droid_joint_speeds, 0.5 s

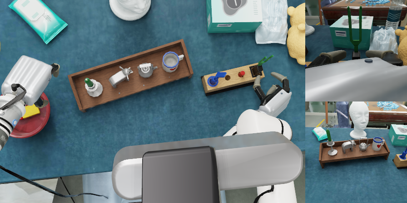R joints 67 -105 -8 -86 39 107 62, 400 -383 127, 97 12 -21, 12 -99 -3, 33, tips -6 71 131, -6 128 138, -13 89 82, -31 89 77, -50 95 73. L joints -28 -39 -55 -121 -17 16 96, 403 220 284, -4 -10 -99, 91 -42 1, 62, tips -6 53 131, -6 135 139, 6 83 82, 24 84 76, 43 90 74. Camera 210 -16 1111, 15 -2 -99, -12 -99 0

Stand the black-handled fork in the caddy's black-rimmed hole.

[0.01, 0.18, 0.03, -0.39, 0.03, 0.17, 0.12, 0.61, 0.000, -0.002, 0.000, 0.000, 0.000, 0.000, 0.000, 0.000, 0.000, 0.000, 0.000, 0.000, 0.000, 0.000, 0.000, 0.00, 0.00, 0.00, 0.00, 0.00, 0.00, 0.00, 0.31, 0.000, 0.000, 0.000, 0.000, 0.000, 0.000, 0.000, 0.000, 0.000, 0.000, 0.000, 0.000, 0.000, 0.000, 0.000]
